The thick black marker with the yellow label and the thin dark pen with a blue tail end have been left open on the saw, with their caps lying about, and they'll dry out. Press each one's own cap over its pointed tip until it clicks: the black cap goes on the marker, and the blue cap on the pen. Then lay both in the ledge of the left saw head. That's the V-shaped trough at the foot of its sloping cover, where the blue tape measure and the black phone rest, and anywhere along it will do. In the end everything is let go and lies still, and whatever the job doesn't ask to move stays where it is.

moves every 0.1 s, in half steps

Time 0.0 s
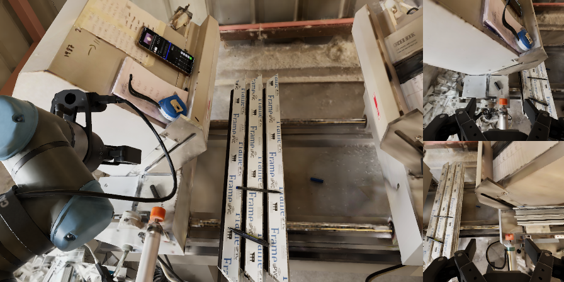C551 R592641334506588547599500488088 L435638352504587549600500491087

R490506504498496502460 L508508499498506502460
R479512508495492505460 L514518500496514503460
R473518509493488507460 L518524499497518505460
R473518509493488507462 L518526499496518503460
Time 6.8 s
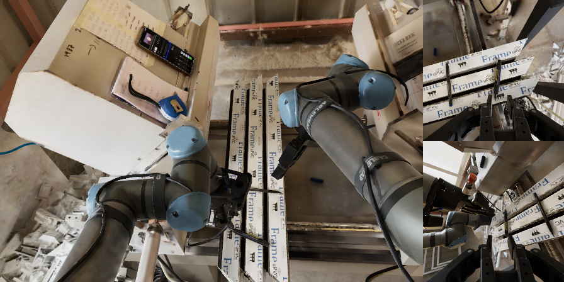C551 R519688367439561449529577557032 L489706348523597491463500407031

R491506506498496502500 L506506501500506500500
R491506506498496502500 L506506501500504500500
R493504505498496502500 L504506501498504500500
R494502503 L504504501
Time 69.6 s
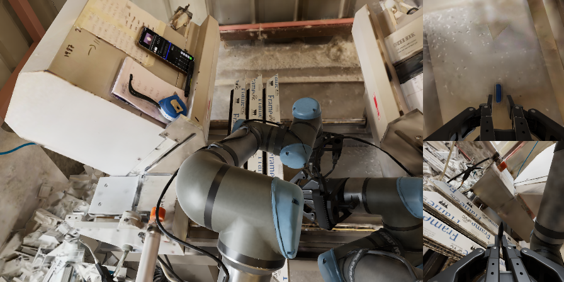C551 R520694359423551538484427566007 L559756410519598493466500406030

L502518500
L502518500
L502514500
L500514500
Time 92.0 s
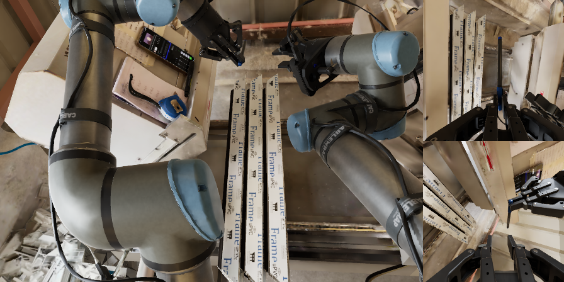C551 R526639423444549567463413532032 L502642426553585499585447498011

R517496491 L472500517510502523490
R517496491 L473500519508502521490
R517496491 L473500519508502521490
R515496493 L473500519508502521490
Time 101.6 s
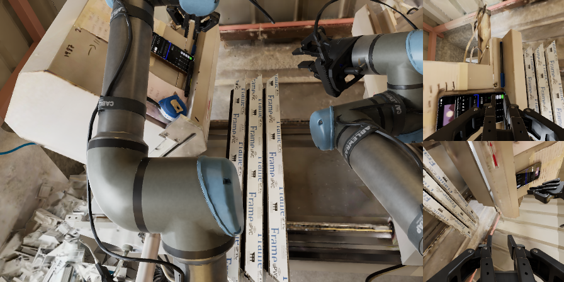C551 R537637419444548567463413532032 L470635450474592530594531486018

hold
hold
hold
hold
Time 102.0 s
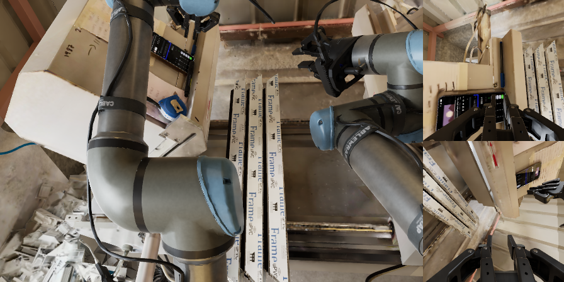C551 R537637419444548567463413532032 L470635450474592530594531486018

done
